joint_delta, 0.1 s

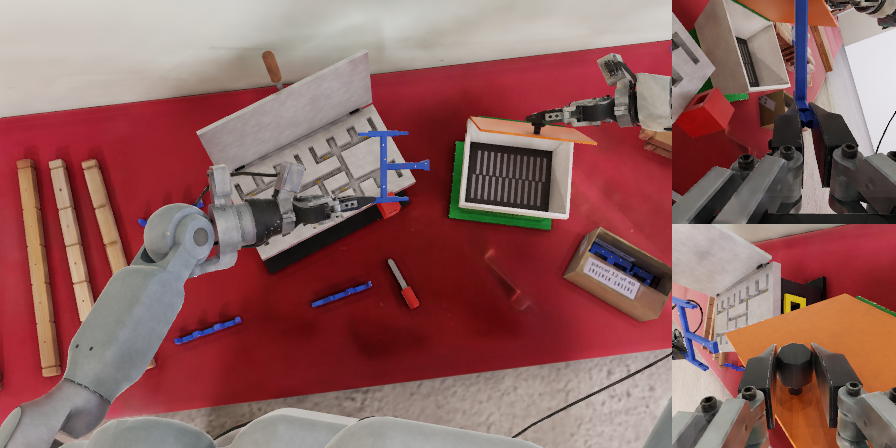R joints -2 60 -43 25 48 -42 -84, 575 -177 262, -5 84 -54, 43 -47 -77, 24. L joints 72 -55 -15 -92 -73 40 31, 403 63 260, 39 -88 -26, -25 -37 89, 8. Camera 122 68 1431, 20 3 -98, 16 -99 0

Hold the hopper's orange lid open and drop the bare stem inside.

R501498496503506500501476 L415474608473282525212492
